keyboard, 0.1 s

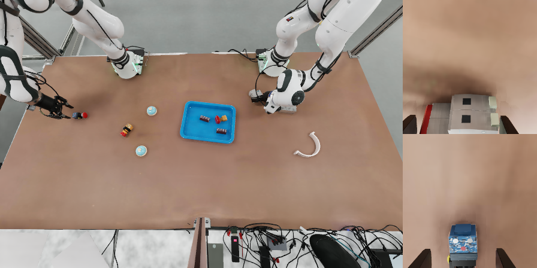R -849 887 455, 26 97 0, -3 1 100, 70. L 371 926 587, -21 82 54, -94 0 -35, 88. Camera 948, -1 94 33, 100 1 0

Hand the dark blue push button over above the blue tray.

-
